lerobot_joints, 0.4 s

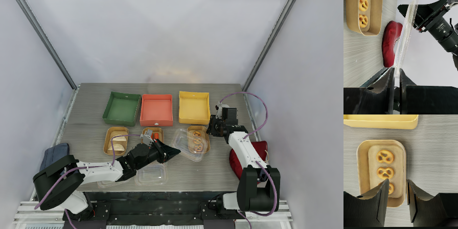R joints -1 83 56 -24 -9 5, 358 -280 116, 62 15 -77, 2 -98 -17, 26. L joints -56 93 37 40 -1 -87, 232 -90 157, 56 -79 -26, 12 -23 97, 7. Camera -92 -46 940, 55 -3 -83, -1 -100 3
{"right_j1.pos": -1.5, "right_j2.pos": 83.5, "right_j3.pos": 55.9, "right_j4.pos": -23.9, "right_j5.pos": -9.4, "right_j6.pos": 4.6, "right_grip.pos": 28, "left_j1.pos": -56.3, "left_j2.pos": 92.7, "left_j3.pos": 37.0, "left_j4.pos": 40.4, "left_j5.pos": -1.5, "left_j6.pos": -87.5, "left_grip.pos": 7}

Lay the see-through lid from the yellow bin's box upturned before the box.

{"right_j1.pos": -1.5, "right_j2.pos": 81.8, "right_j3.pos": 56.8, "right_j4.pos": -23.9, "right_j5.pos": -9.2, "right_j6.pos": 5.7, "right_grip.pos": 29, "left_j1.pos": -72.3, "left_j2.pos": 101.5, "left_j3.pos": 39.4, "left_j4.pos": 42.2, "left_j5.pos": -25.6, "left_j6.pos": -98.0, "left_grip.pos": 0}
